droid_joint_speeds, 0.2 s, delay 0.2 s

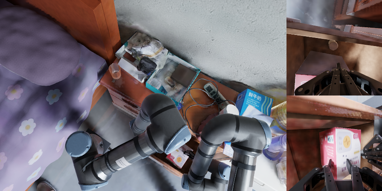R joints -69 -163 -146 55 119 -150, 298 -193 -216, 5 53 -84, 8 84 54, 45. L joints -123 -152 -132 33 85 -135, 309 -79 -235, 24 -26 -94, 96 22 18, 0. Camera 65 1 1072, 31 20 -93, 54 -84 0

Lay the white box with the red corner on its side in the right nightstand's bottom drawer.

[0.00, -0.04, 0.02, 0.03, 0.00, 0.01, 0.63, 0.01, -0.03, 0.02, 0.01, 0.00, 0.01, 1.00]
